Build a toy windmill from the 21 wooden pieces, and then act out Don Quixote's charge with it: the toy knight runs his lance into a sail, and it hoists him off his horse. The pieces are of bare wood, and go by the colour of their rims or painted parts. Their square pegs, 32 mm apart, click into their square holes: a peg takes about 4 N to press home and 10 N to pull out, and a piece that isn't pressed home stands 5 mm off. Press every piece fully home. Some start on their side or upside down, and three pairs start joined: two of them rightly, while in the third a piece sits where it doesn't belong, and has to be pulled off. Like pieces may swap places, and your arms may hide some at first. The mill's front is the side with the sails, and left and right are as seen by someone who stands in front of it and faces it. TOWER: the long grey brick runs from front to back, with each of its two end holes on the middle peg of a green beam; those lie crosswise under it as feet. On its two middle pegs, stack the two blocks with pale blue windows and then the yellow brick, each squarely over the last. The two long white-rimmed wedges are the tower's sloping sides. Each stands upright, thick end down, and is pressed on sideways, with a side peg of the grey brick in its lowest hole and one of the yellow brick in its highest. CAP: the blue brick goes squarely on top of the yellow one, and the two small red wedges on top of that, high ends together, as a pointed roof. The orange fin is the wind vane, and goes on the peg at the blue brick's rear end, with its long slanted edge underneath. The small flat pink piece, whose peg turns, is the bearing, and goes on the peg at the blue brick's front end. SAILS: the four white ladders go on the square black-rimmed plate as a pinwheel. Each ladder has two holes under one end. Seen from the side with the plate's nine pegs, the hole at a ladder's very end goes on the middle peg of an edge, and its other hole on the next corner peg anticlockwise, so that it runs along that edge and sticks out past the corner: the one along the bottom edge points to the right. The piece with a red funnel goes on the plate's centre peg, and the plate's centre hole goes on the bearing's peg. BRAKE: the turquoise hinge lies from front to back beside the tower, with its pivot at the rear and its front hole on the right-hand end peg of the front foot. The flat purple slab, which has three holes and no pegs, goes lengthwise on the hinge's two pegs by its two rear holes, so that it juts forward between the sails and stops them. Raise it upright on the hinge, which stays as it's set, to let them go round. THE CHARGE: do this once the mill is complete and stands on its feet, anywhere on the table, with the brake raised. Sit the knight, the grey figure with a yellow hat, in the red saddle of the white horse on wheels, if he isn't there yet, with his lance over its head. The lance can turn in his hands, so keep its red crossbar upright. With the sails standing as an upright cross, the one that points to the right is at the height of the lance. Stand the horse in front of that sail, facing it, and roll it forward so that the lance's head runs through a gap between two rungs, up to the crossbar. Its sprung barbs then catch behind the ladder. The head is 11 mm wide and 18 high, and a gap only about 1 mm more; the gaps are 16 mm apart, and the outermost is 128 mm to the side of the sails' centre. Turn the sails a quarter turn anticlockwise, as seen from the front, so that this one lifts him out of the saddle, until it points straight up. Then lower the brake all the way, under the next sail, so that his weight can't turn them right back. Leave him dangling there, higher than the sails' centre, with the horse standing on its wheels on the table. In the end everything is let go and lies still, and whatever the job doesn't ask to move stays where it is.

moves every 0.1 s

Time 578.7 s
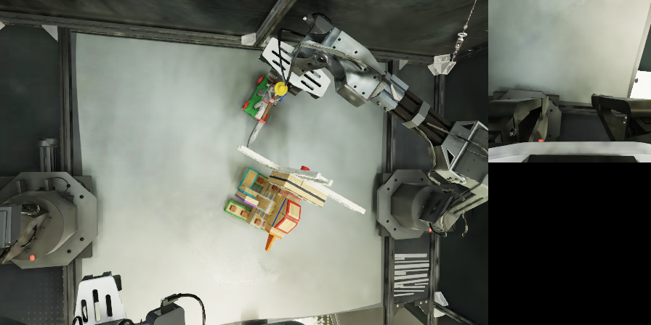C604 R555660295499600498414500550022 L468632191501600496490504599053

R493500490
R493500488
R492500486
R491499486
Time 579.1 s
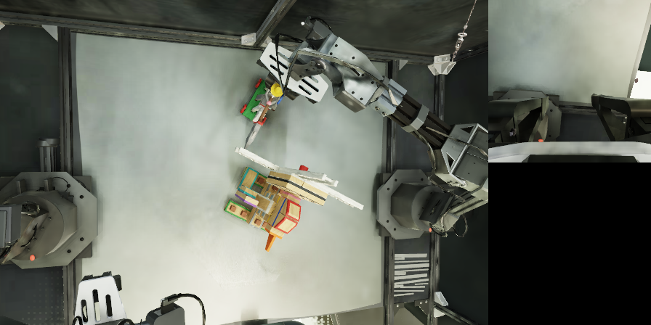C604 R553660292499600498414500551022 L468632191501600496490504599053

R491500485
R490500485
R490499484
R490500484
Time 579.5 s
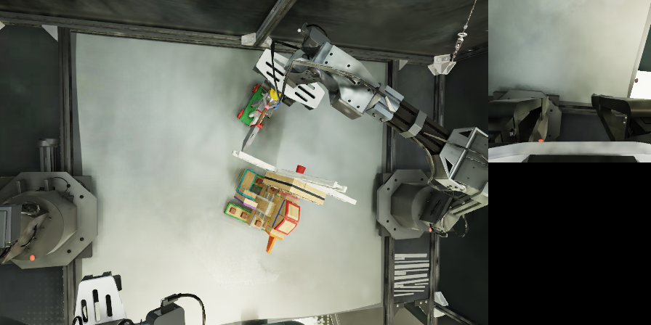C604 R551660288499600498414500552022 L468632191501600496490504599053

R490500484
R490500483
R490500483
R490500482
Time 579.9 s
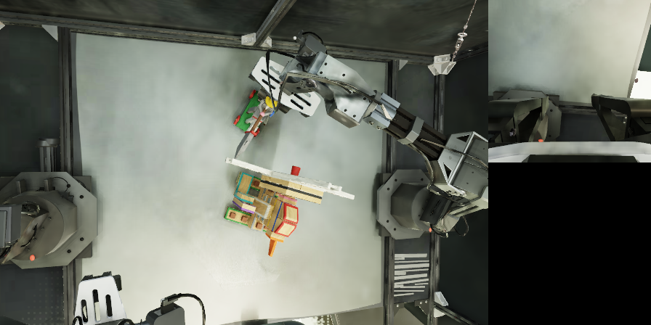C604 R549660284499600499414500552022 L468632191501600496490504599053

R490500484
R491500486
R493500488
R493500490
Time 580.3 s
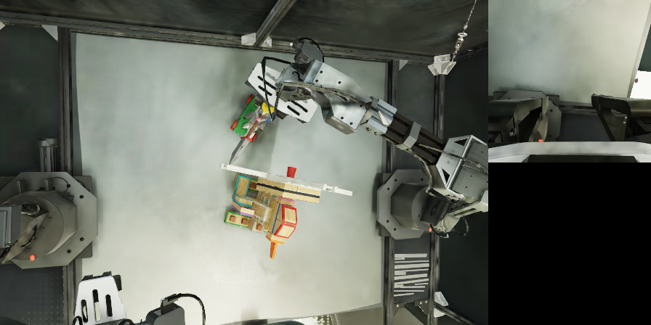C604 R547660282499600499414500551022 L468632191501600496490504599053

R495500492
R495500493
R496500494
R496500494
R496500494
R497500494
R497500495
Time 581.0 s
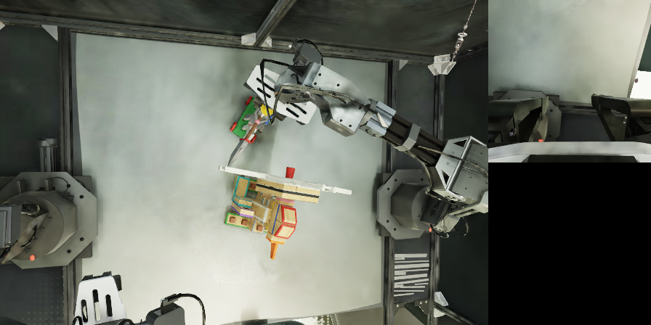C604 R547660280500600499414500551022 L468632191501600496490504599053

R498500496
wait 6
R501500502
R501500503
R502500504
R503500505
R504500507
R504500507
R504499509
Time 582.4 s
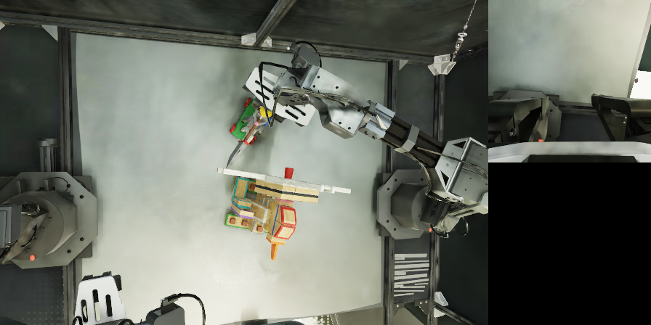C604 R546660280499600499413500550022 L468632191501600496490504599053

R506500510
R506500511
R506500510
R506500510
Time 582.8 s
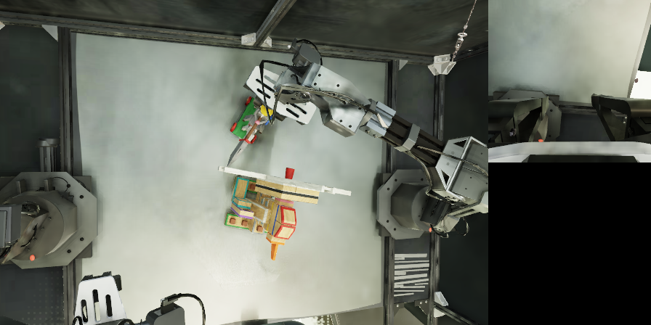C604 R547660281499600499413500550022 L468632191501600496490504599053

R506499511
R506500512
R507499514
R508499514
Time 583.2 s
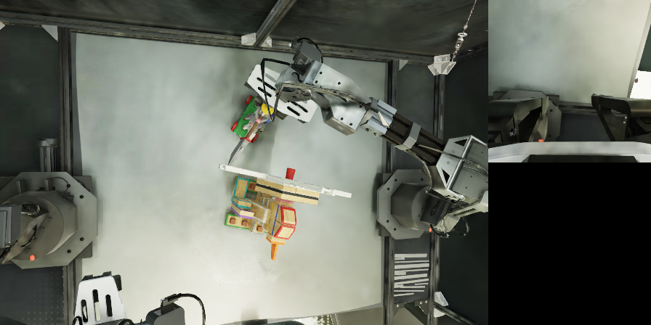C604 R547660281499600498413500549022 L468632191501600496490504599053

R508499515
R509500516
R510499518
R509499518
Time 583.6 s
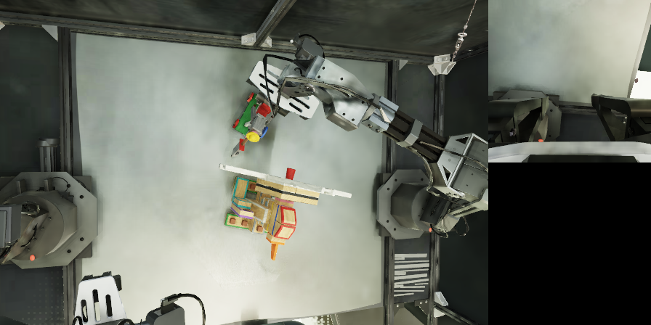C604 R548660283499600498413500549022 L468632191501600496490504599053

R509499517
R508500515
R507499514
R506499513
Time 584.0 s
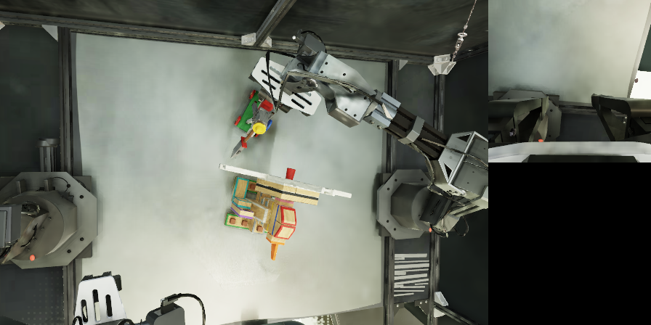C604 R549660285499600498413500549022 L468632191501600496490504599053

R505500511
R505499511
R505499511
R505499511
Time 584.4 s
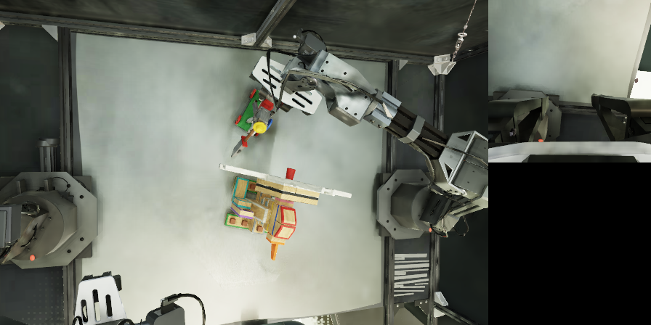C604 R550660285499600498413500549022 L468632191501600496490504599053

R504499510
R502500506
R500500502
hold
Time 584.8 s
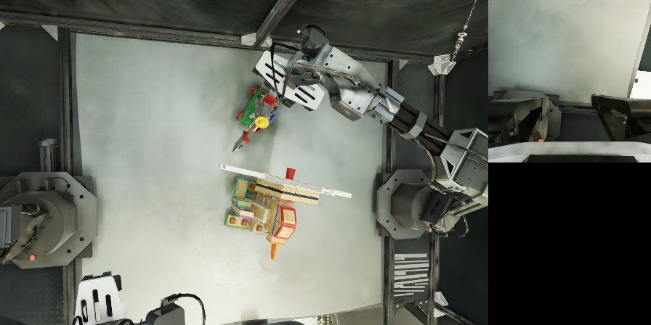C604 R551659288499600498414500551022 L468632191501600496490504599053

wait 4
R499500499
R502499500
R504499501500498500490
R508499503500496500490
R513498505500495500490
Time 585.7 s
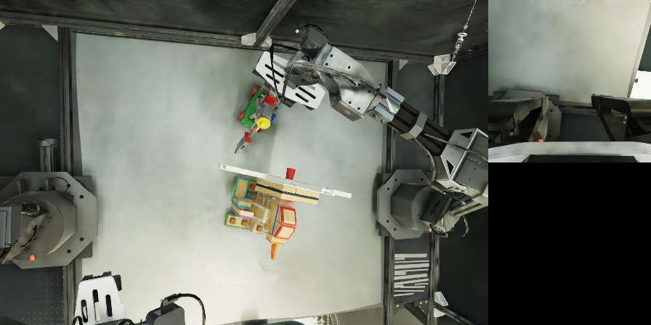C604 R551660288499600498412500547022 L468632191501600496490504599053

R518496508500495500490
R521495510500494500490
R522496510500493500490
R521497508500493500490
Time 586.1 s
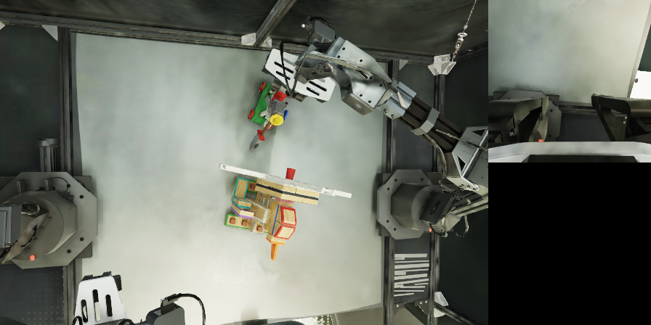C604 R557659291500600498407501538022 L468632191501600496490504599053

R520498507500494500490
R518499507500495501490
R514500505500497501490
R511500504500498501490
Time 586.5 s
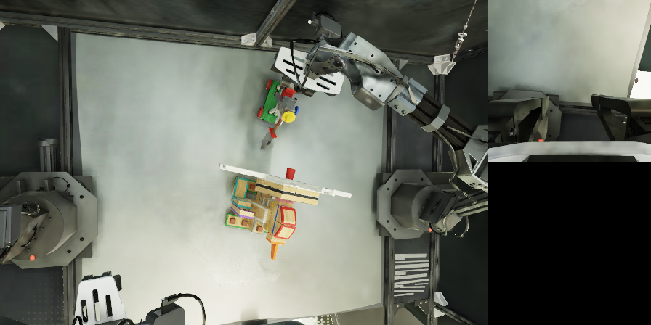C604 R562660293500600498405500531022 L468632191501600496490504599053

R506499501
R504499500
R503499500
R503499499
R503499499
